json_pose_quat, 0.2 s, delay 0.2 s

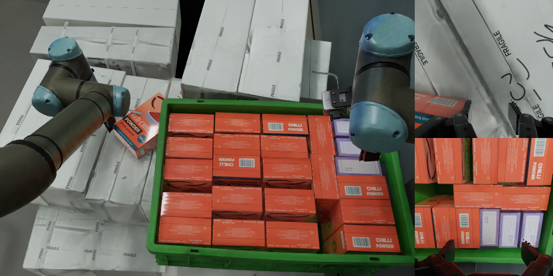R 570 -268 350, 4 -21 -98, 98 18 0, 87. L 660 419 36, -6 -12 -99, 45 88 -14, 51. Camera 113 -30 1061, 48 10 -87, 21 -98 0
{"right": {"position": [0.570, -0.268, 0.350], "rotation": [0.082, 0.639, 0.762, -0.066], "gripper": 0.087}, "left": {"position": [0.660, 0.419, 0.036], "rotation": [0.016, -0.234, -0.970, 0.066], "gripper": 0.051}}

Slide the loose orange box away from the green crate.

{"right": {"gripper": 0.088}, "left": {"position": [0.637, 0.414, 0.035], "rotation": [0.012, -0.188, -0.980, 0.066], "gripper": 0.050}}
